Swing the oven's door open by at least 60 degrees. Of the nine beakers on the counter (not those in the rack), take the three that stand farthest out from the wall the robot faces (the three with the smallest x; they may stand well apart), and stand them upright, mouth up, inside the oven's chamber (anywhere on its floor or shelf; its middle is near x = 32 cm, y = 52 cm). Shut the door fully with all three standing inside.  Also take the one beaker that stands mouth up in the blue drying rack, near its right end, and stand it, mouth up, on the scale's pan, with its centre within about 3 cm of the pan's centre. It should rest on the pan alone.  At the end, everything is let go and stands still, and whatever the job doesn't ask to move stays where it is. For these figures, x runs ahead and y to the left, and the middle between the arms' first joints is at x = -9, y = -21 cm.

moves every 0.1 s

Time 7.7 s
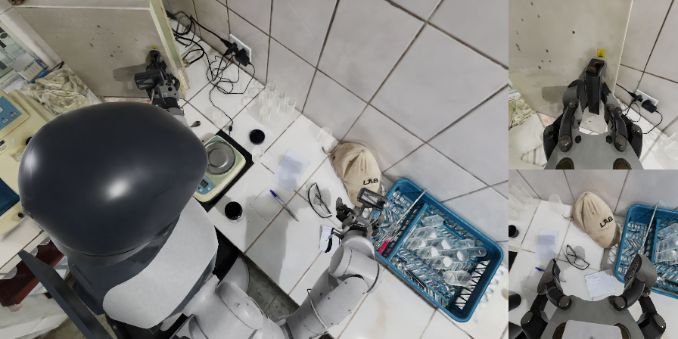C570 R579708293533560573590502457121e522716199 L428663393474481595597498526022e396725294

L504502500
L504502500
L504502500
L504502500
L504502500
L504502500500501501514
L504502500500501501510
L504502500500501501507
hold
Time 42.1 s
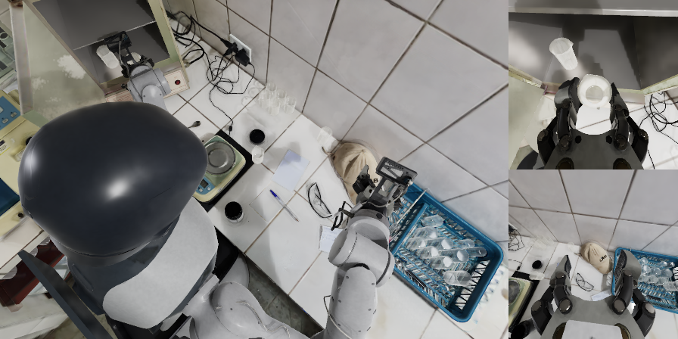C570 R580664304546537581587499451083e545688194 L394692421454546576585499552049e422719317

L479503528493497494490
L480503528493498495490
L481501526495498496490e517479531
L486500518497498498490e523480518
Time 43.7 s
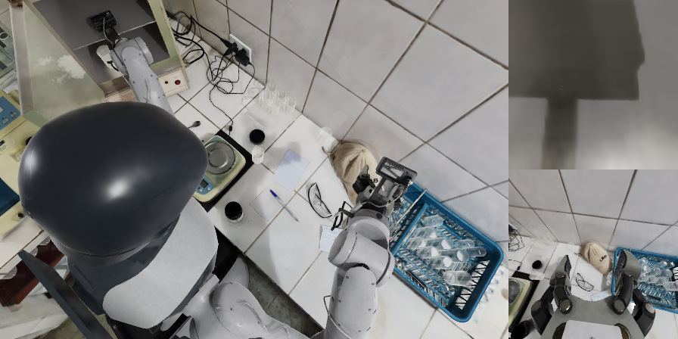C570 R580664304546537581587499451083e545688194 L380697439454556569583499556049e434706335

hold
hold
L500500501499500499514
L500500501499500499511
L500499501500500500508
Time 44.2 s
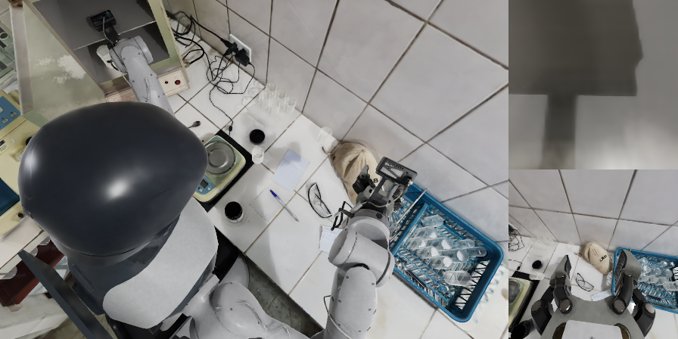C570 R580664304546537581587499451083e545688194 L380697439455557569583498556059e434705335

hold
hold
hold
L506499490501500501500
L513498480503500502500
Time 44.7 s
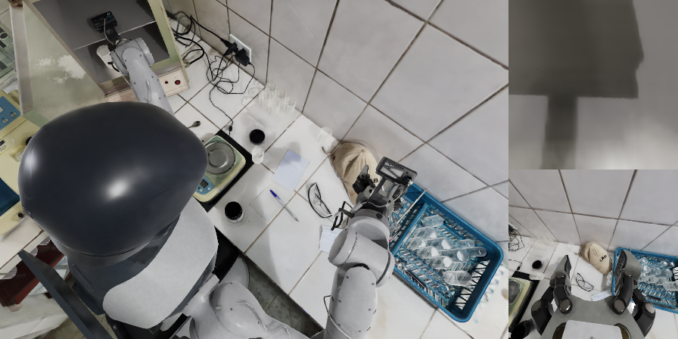C570 R580664304546537581587499451083e545688194 L381697438455556569583499556059e434706334

L518496474505500503500
L519495473506501503500
L520490475508502505505e491519463
L519486477510502506505e481522466
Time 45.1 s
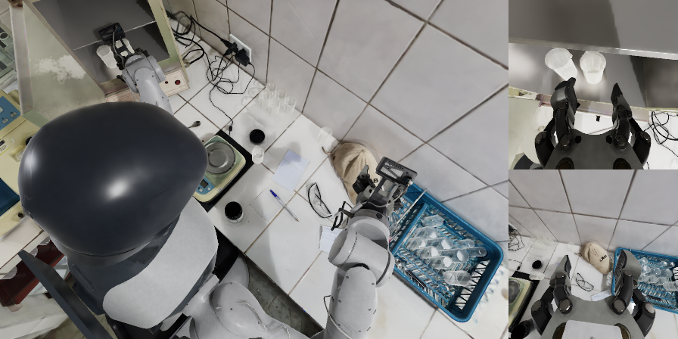C570 R580664304546537581587499451083e545688194 L389693427452545575584498555061e435712318

L513491486506502505500
L514490487507502505505
L517484483511502507500e476517473
L520486481511503507506e468519475
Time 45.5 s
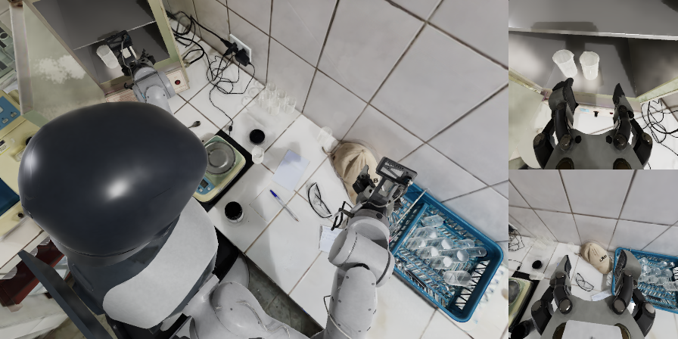C570 R580664304546537581587499451083e545688194 L395688422451534580585498553067e430717309

L517487484510503507500
L509493491505501504500
L503499497e492504499
Le493503503
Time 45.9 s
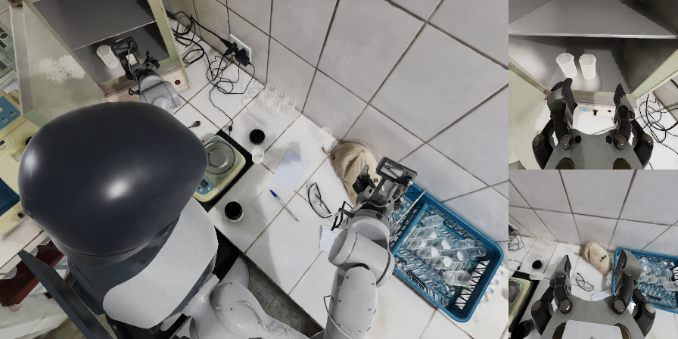C570 R580664304546537581587499451083e545688194 L399685418451524584586499551070e423720303

hold
hold
hold
L506501501500503500500e498501500
L521503505499509500500e495502499
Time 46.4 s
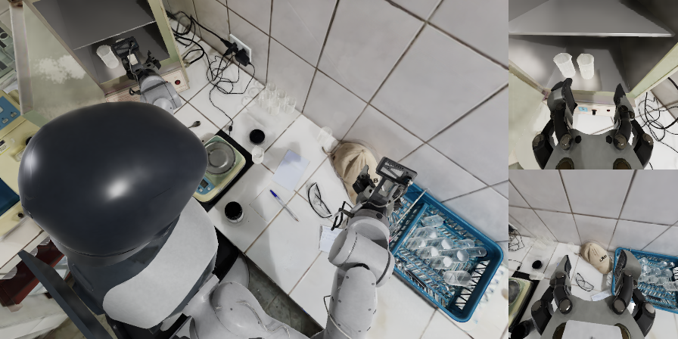C570 R580664304546537581587499451083e545688194 L402686418454524585588499548070e422721303

L541506509498517501500e490504500
L562510508496524502500e486505499
L580516503495531504500e482506498
L595523493494537505500e479507497
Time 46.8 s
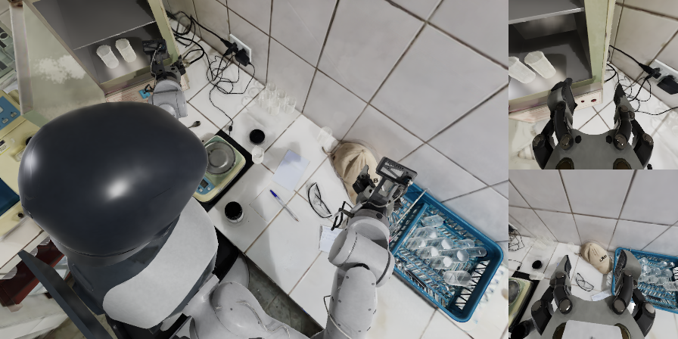C570 R580664304546537581587499451083e545688194 L431691420489529595599504510070e416723303

L604530477493540506500e476507497
L607536459492543506500e474506497
L604542441491544507500e474505496
L594546425490544507500e474504496
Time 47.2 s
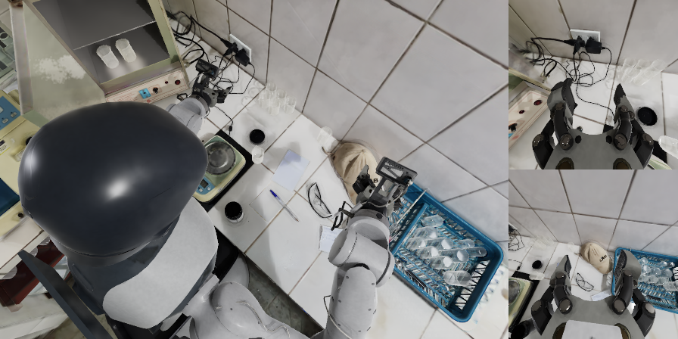C570 R580664304546537581587499451083e545688194 L471704405538540584589509456070e407725301

L581546413490543506500e475503496
L562543409490539506500e476502496
L545538411491534505500e479501496
L531531421492528503500e481500497
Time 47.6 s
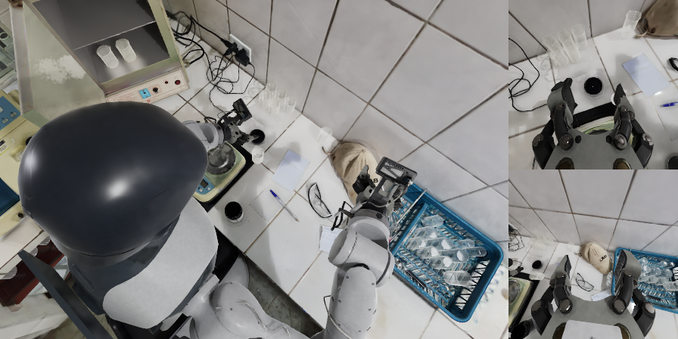C570 R580664304546537581587499451083e545688194 L500721368573553543549504413070e397726299

L519523439493521502500e486500498
L509513464496512502500e492500499
L502505486499505501500e497500499
L500502497
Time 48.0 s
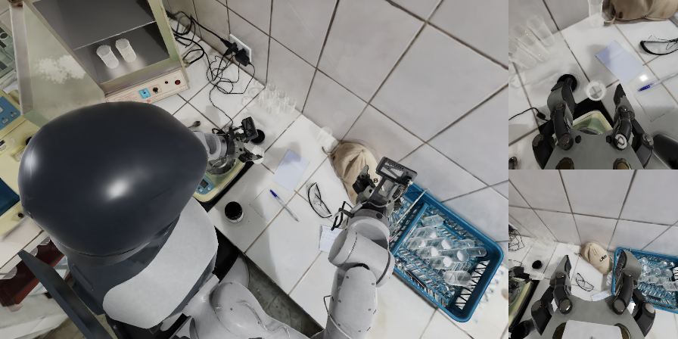C570 R580664304546537581587499451083e545688194 L505727350579557524530498405070e394726299

hold
hold
hold
L502509499
L504519497
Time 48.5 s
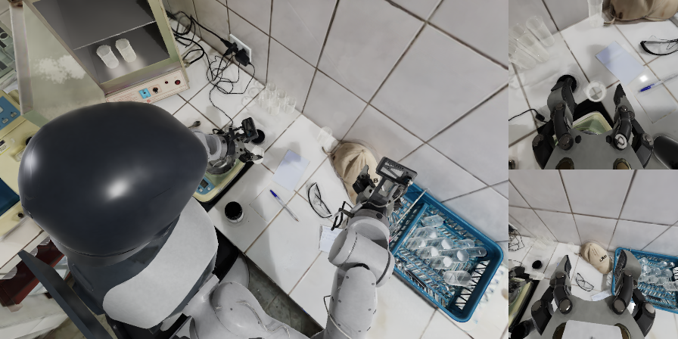C570 R580664304546537581587499451083e545688194 L506729350579556524530498405070e393726298

L504524497
L503522499
L502517500
L501512500
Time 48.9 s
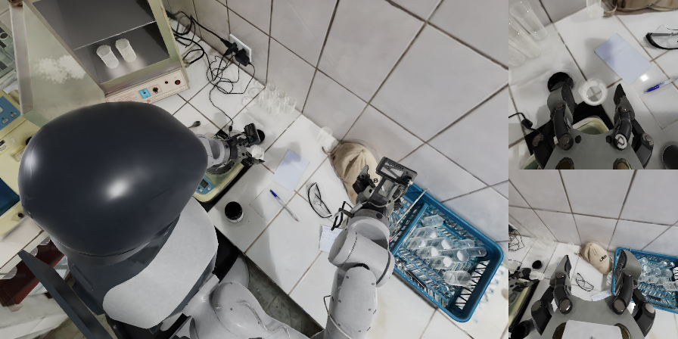C570 R580664304546537581587499451083e545688194 L507737350579557524530498405070e391726297

L501510500
L501509501
L501509500
L501508500
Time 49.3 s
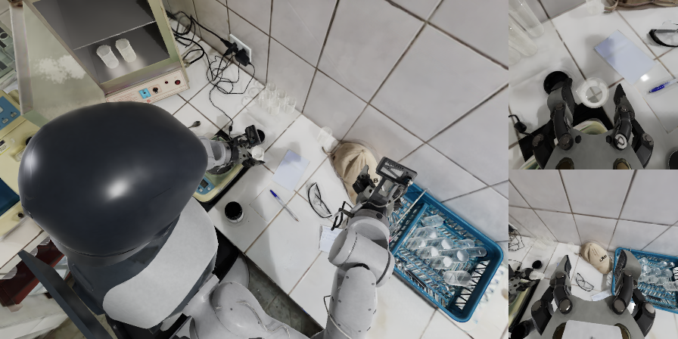C570 R580664304546537581587499451083e545688194 L507740350579557524530498405070e391726297

L501508500
L500508501
L500506501
L500503501500499500460
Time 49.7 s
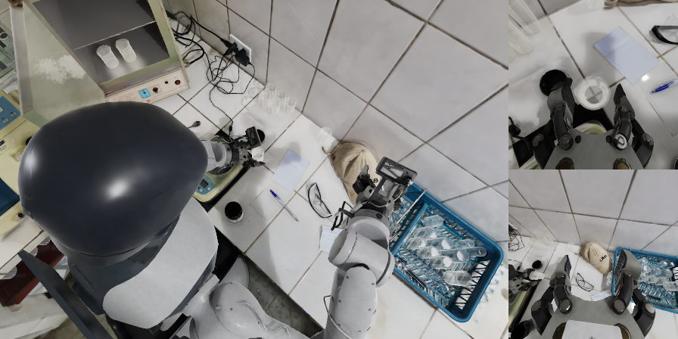C570 R580664304546537581587499451083e545688194 L508743350579557524530498405070e390726297

L500500501500499500460
L500500500500500500460
L500500500500500500460
L500500500500500500460
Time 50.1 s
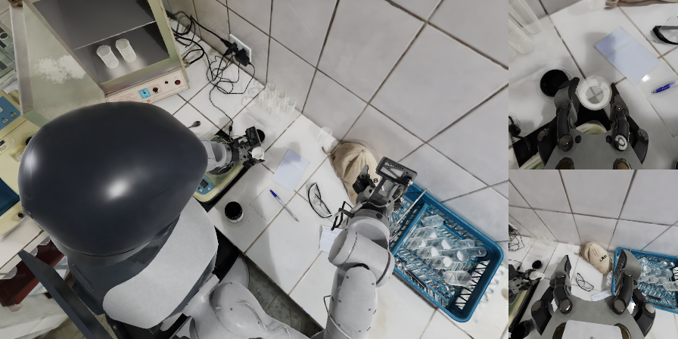C570 R580664304546537581587499451083e545688194 L508743350579557524530498405049e391726297

L500500500500500500460
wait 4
L500486500
L500472500
L501452502
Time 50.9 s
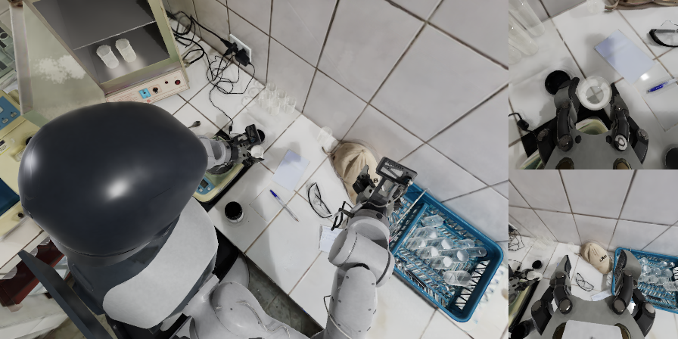C570 R580664304546537581587499451083e545688194 L507737350578558524531498405049e392726298

L500443504501498498490
L493449514502493497490
L487461522502489497490
L482475526502488498490
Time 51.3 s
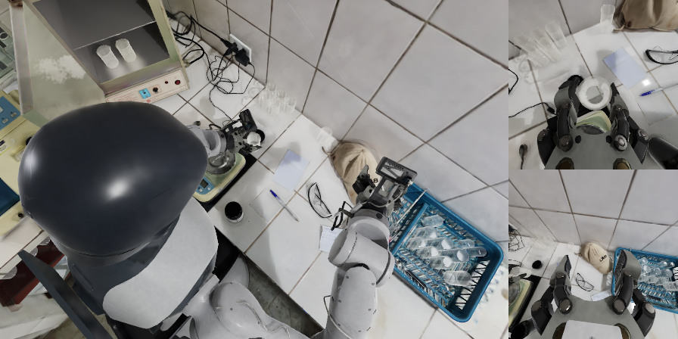C570 R580664304546537581587499451083e545688194 L503720356576556533541499409049e398726299

L481481527502487498490
L479485527501487498490
L480485526501487498490
L479486527501486498490
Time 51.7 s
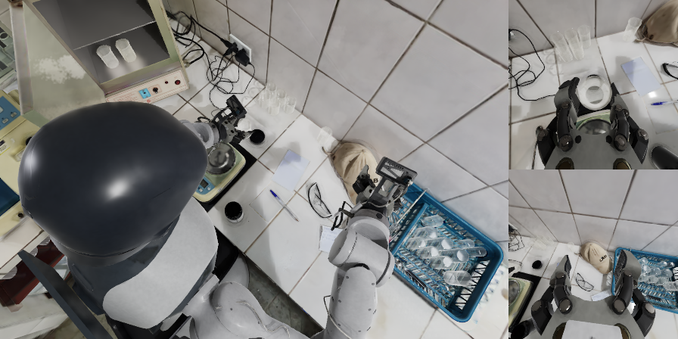C570 R580664304546537581587499451083e545688194 L494715367569554548558499418049e399726298

L480485526501487498490
L480484526502487498490
L480484526502487498490
L480485526502487498490
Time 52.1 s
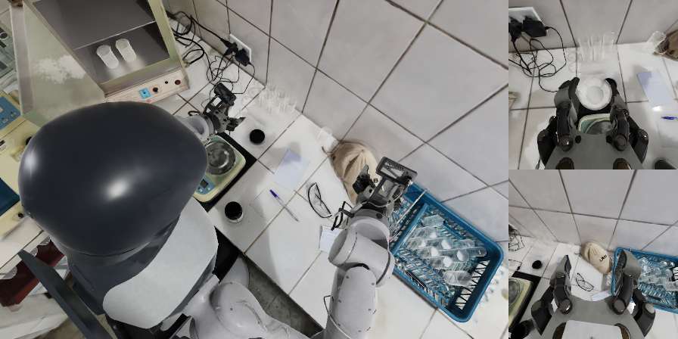C570 R580664304546537581587499451083e545688194 L486710378559552561572500431049e401726299

L480484527502487497490e506500509
L479484526501487498490e506500509
L477485526502486499490
L476485524502486498490
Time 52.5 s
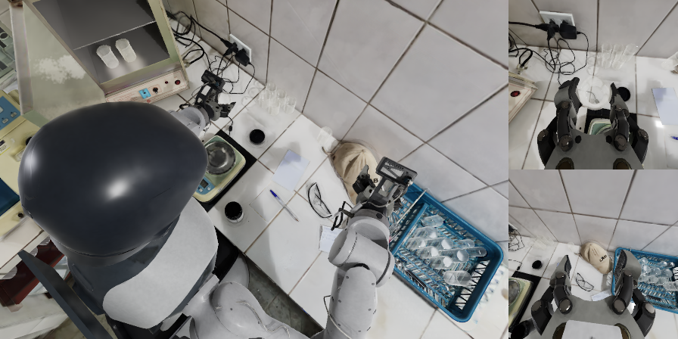C570 R580664304546537581587499451083e545688194 L476704389547550573584499446049e404725301

L474487521502487498490
L471488520502486498490
L470490518502486499490
L470491516502487499490
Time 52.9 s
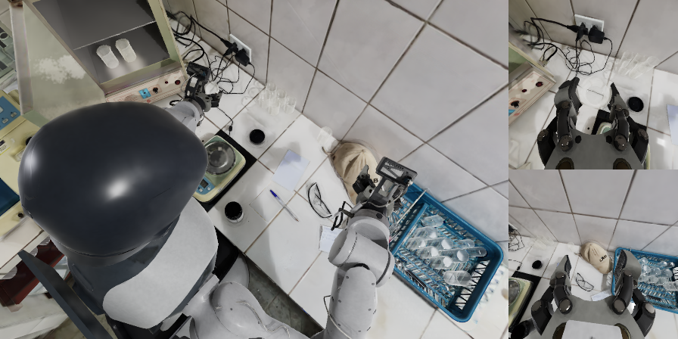C570 R580664304546537581587499451083e545688194 L464701397532547582593500464049e406725302

L469491514502487499490
L468492514502487499490
L468492514502487499490
L467492514502486500490e510498496
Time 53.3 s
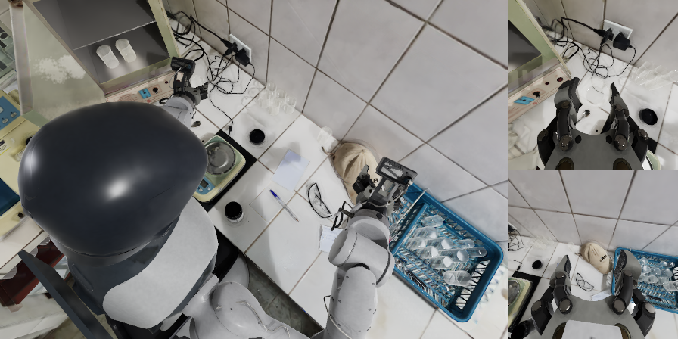C570 R580664304546537581587499451083e545688194 L451698403515545588598500483049e406725302

L467492513502486500490e512498496
L469493513502487499490
L468493514502487499490
L467493514502487499490
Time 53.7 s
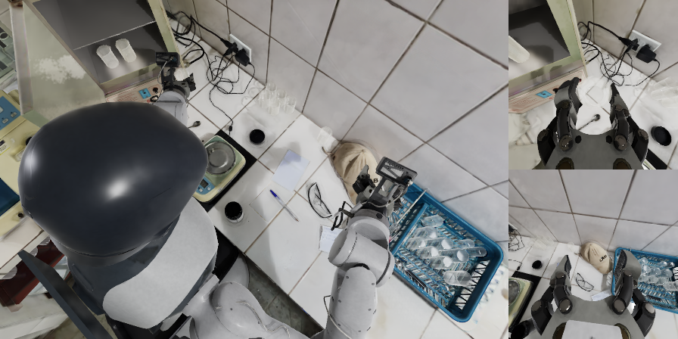C570 R580664304546537581587499451083e545688194 L437696408498543590600500502049e410724303

L467494513502486499490
L467494513501486500490e513497505
L468494513501487500490e515496506
L468494513502487499490
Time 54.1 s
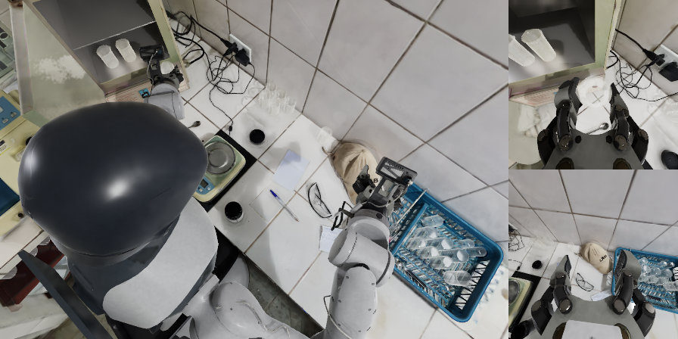C570 R580664304546537581587499451083e545688194 L423694414481541589598500521049e414723306

L468494514502487499490
L469494517500488499490
L470495519499489499490
L474496524497492498490e520490524
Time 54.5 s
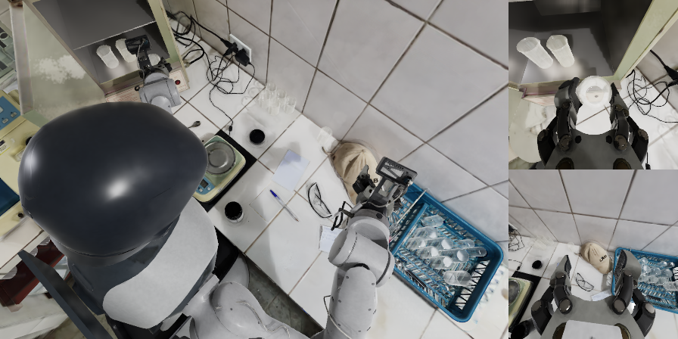C570 R580664304546537581587499451083e545688194 L410692421467542585593499536049e417722313

L477498527495494497490e524486527
L482500529493497496490
L485501531492499496490
L484500532493499496490e520479533
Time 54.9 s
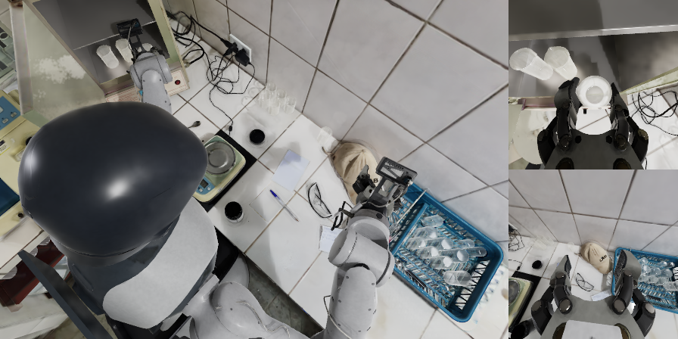C570 R580664304546537581587499451083e545688194 L403694433466552578592500539049e423716326

L486500529495499497490e523478526
L492501519497499497490
L494501515
L493500515e511488509
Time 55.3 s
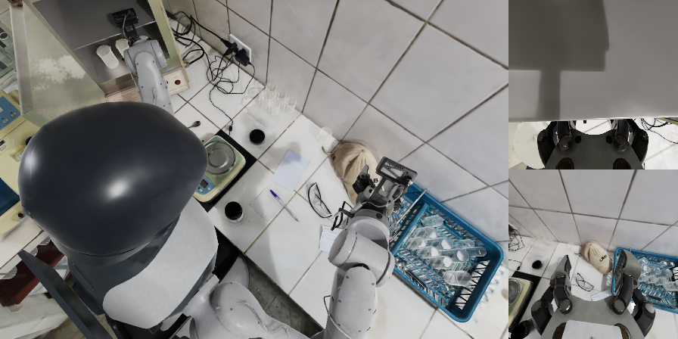C570 R580664304546537581587499451083e545688194 L400694440467556576592499540049e428711333

L493500514e514487508
L497501511499500498490
L497500509
L497499507
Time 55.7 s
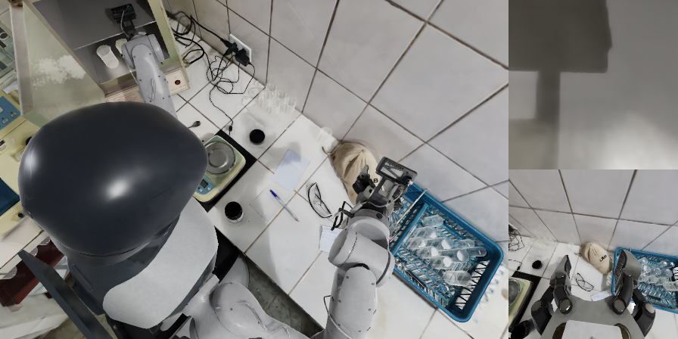C570 R580664304546537581587499451083e545688194 L397695445468557575592499540049e431707336

L498502505e509494500
L498503504e510494499
L499505504
L498504504
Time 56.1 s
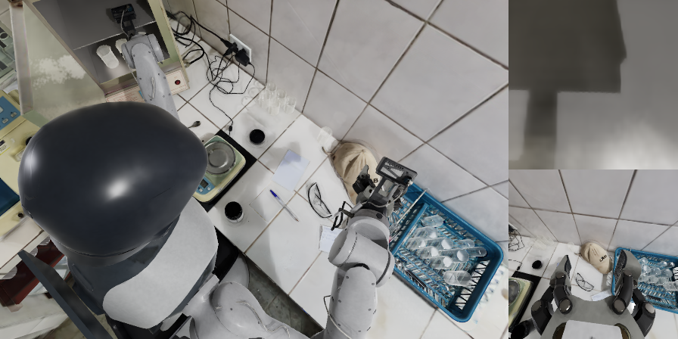C570 R580664304546537581587499451083e545688194 L397697447468557576592499540049e433706336

L499502502
hold
hold
hold
L500499501500500500514
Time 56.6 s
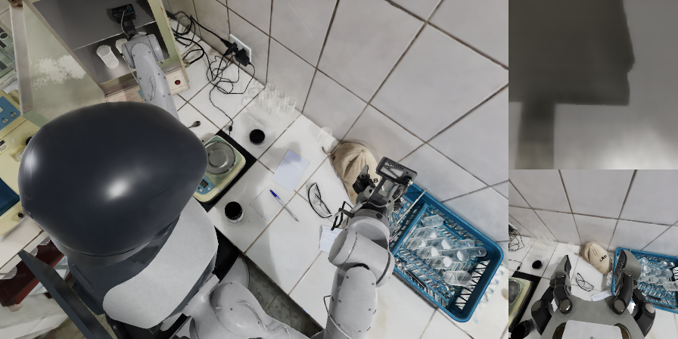C570 R580664304546537581587499451083e545688194 L397697447468557576592499540049e433706336

L500499501500500500511
L500500500500500500508
hold
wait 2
L505499490502500500500
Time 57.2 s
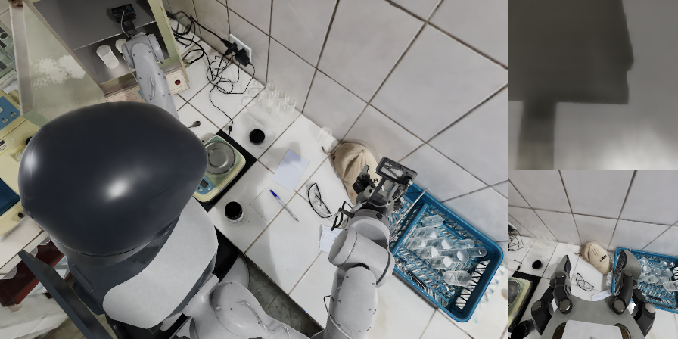C570 R580664304546537581587499451083e545688194 L396697447468557576592499540059e433706336

L509497479504500501500
L512497472505500502500
L513496470505500503500
L513492471508500504505
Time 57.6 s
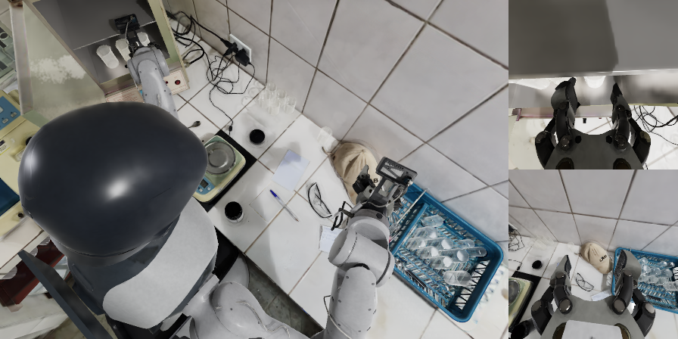C570 R580664304546537581587499451083e545688194 L401695437466551579592498540059e435710325

L512488474510500505505e481522467
L508493483506500503500e474521484
L508490483508501505505
L509484478513500506500
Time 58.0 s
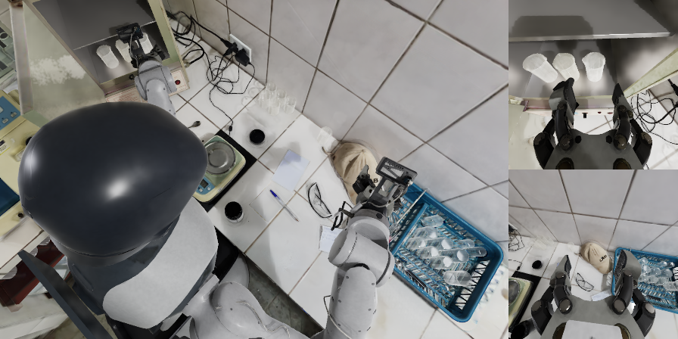C570 R580664304546537581587499451083e545688194 L405688428463535586591498541066e428717314

L511487477511501506506e472516473
L510490480509501505500e466516484
L505493489505501504500
L503500496
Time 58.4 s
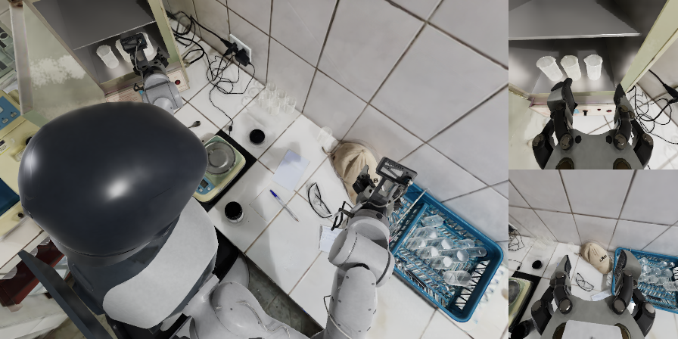C570 R580664304546537581587499451083e545687194 L408685422462524589592499540070e420721306

hold
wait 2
R505500499e500500500
R518500497501504501500e500500501
R536502492502509503500e501501503
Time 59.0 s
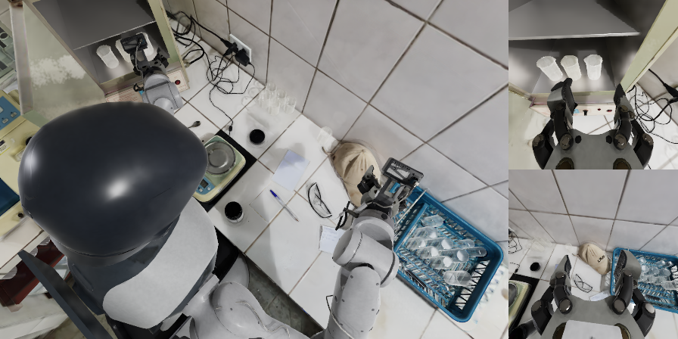C570 R585664303549537579585500448083e545688195 L408685422462524589592499540070e420722306

R553505487503512504500e501502505
R566510482503515505500e501503506
R575517474502518506500e502503508
R581523466502520507500e502503509
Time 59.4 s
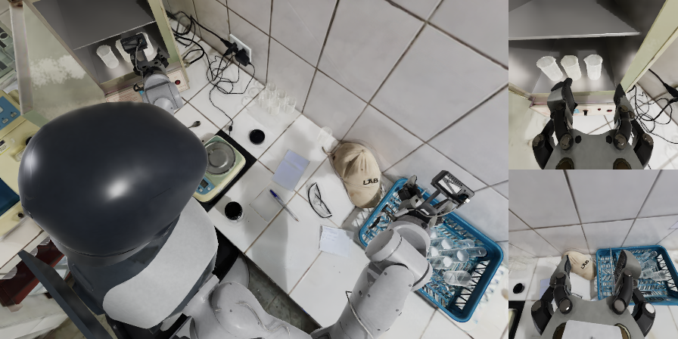C570 R613668294564538567570507429083e545688197 L408685422462524589592499540070e420722306

R583531459501522507500e503503509
R581541452499523508500e503502510
R576549446498523509500e503503510
R568554440497522508500e502503510
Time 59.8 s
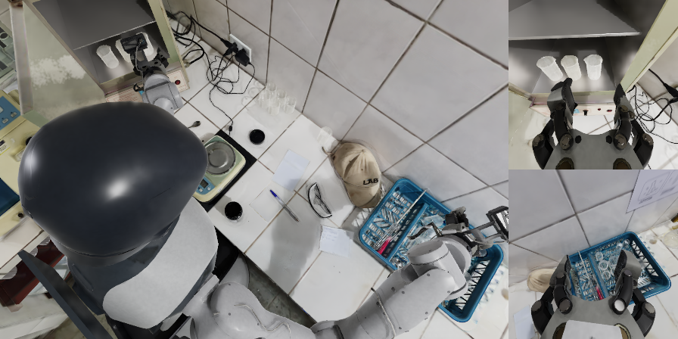C570 R642682277576545546546511412083e546689200 L408685422462524589592499540070e420722306

R557558438496521508500e502503510
R546561438494519509500e502502510
R535559441494517509500e503501510
R526554446494516507500e502501509
